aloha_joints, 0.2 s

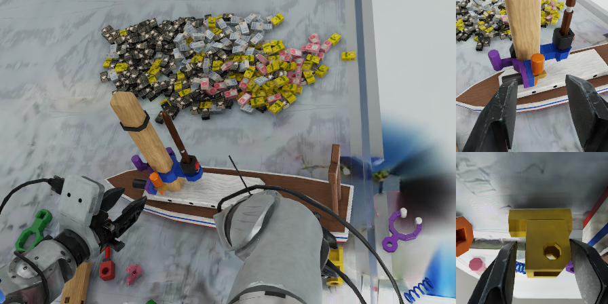R joints -68 -7 120 48 35 52 39, 261 -173 27, 0 -48 -87, 100 1 0, 41. L joints 2 44 -24 -24 -34 19 12, 293 116 153, 86 -32 -40, -37 -93 -4, 37. Camera 0 -198 717, 53 25 -81, 14 -97 -21
[0.026, 0.761, -0.414, -0.422, -0.585, 0.332, 0.206, 0.45, -1.195, -0.128, 2.088, 0.844, 0.609, 0.911, 0.684, 0.50]

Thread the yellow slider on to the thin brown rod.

[0.026, 0.761, -0.414, -0.422, -0.585, 0.332, 0.206, 0.46, -1.195, -0.128, 2.089, 0.843, 0.610, 0.912, 0.681, 0.00]
